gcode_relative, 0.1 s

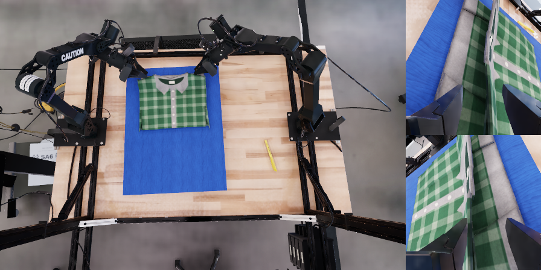R 216 -8 134, -31 78 -55, 81 -8 -57, 33. L 206 206 132, -25 -80 -54, -79 -15 59, 33. Camera -273 -29 1014, 24 0 -97, -2 -100 -1

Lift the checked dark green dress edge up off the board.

T1 G91 G1 X1.2 Y-4.9 Z4.9 A0.0 B0.0 C0.0 S38.8
T2 G91 G1 X0.7 Y5.2 Z4.6 A0.0 B0.2 C0.0 S38.4
